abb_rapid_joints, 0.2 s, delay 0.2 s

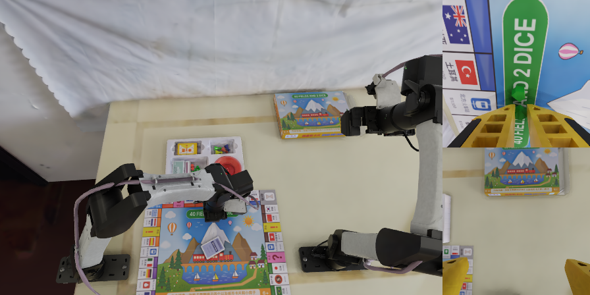R joints -13 76 97 -84 -6 -11, 268 -395 320, 47 0 -88, 0 -100 -1, 94. L joints -68 122 86 -57 -3 19, 155 2 21, 3 7 -100, -100 -6 -4, 10. Camera -116 -10 874, 51 -2 -86, -4 -100 0
T_ROB_R: MoveAbsJ [-13.1,75.6,96.8,-84.1,-5.8,-11.1], vmax, fine, tool0;
T_ROB_R: g_MoveTo 94.0;
T_ROB_L: MoveAbsJ [-67.8,122.1,86.0,-57.1,-2.7,18.7], vmax, fine, tool0;
T_ROB_L: g_MoveTo 9.7;

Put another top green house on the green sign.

T_ROB_L: MoveAbsJ [-67.8,120.7,86.1,-57.2,-2.8,18.2], vmax, fine, tool0;
T_ROB_L: g_MoveTo 20.8;
